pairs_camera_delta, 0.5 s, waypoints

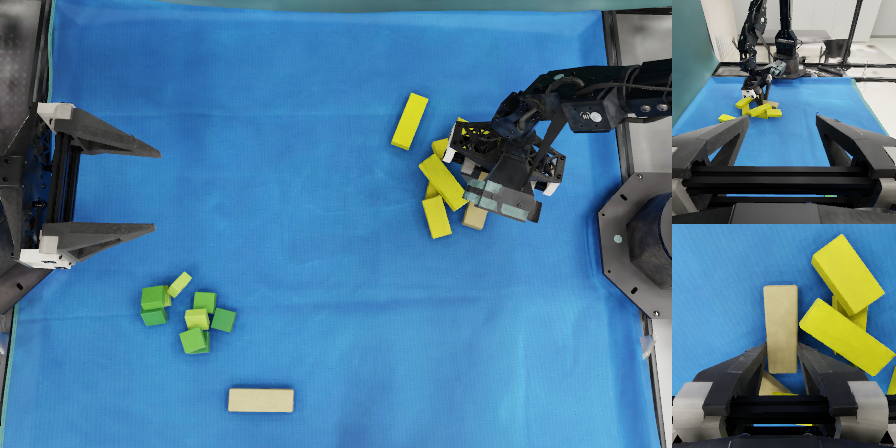R 214 -55 825, -9 42 90, -95 -32 5, 28. L -183 -34 542, 99 3 12, 0 97 -24, 68. Camera 801, 2 -23 -97

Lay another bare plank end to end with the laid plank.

R: position x=+5 y=+15 z=-38 rotation rx=+0.2 ry=+0.5 rz=+3.2 grip=-13 | L: position x=+0 y=+0 z=+0 rotation rx=-0.1 ry=+0.1 rz=+0.0
